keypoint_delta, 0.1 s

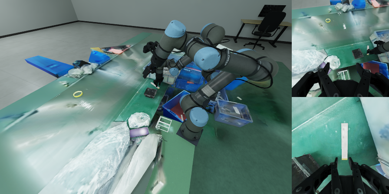R 138 762 978, 0 100 0, 78 0 62, 41. L 15 379 601, -37 88 29, 61 0 79, 88. Camera 803, 0 70 72, 100 0 0

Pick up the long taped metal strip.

R502516506507501507492501495
